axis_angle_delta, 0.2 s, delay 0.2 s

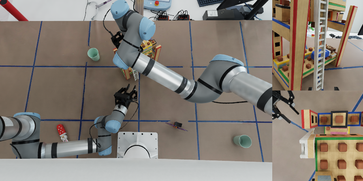R 588 -3 273, -5 -23 -97, 86 49 -16, 32. L 414 41 109, 86 -33 -39, -29 -95 14, 39. Camera 143 -10 1103, 24 2 -97, 1 -100 -2

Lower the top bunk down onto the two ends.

right position: 0.3 0.2 0.4; rotation: -0.51 0.86 -0.04 2.9; gripper: 0.0
left position: 0.0 0.0 0.0; rotation: 0.91 -0.38 0.14 0.1; gripper: 4.0
